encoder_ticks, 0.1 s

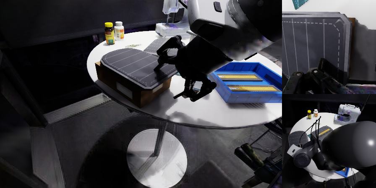R joints 7 14 18 -134 -102 171 20, 506 282 67, 56 13 -82, -79 -20 -58, 85. Camera 289 508 273, 64 -44 -63, -54 -84 4
2125,2211,2248,526,884,3990,2280,85

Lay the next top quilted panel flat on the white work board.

2124,2199,2247,506,905,4000,2260,85
